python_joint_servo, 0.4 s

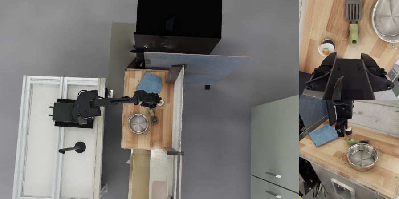R joints 13 13 15 -1 61 80, 319 71 56, -1 0 -100, -93 -38 1, 48. Camera 323 -82 1464, -1 12 -99, 100 7 0
arm.servo_j([0.235, 0.229, 0.259, -0.016, 1.066, 1.400])
arm.gripper.move(0.048)

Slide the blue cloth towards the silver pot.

arm.servo_j([0.391, 0.248, 0.204, -0.019, 1.088, 1.458])
arm.gripper.move(0.054)
